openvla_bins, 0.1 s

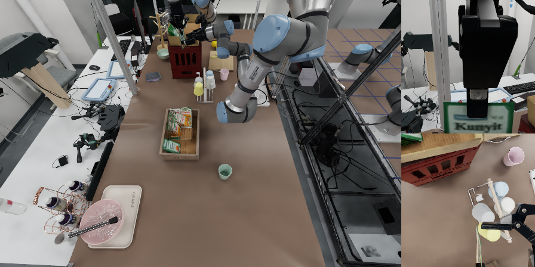R -119 -631 1078, 14 60 79, 94 16 -29, 1. L -110 -608 1108, -89 -3 45, 30 -78 55, 88. Camera 1013, -1 -57 -82

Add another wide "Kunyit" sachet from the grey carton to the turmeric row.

127 125 124 128 128 128 0 129 127 126 128 128 128 254
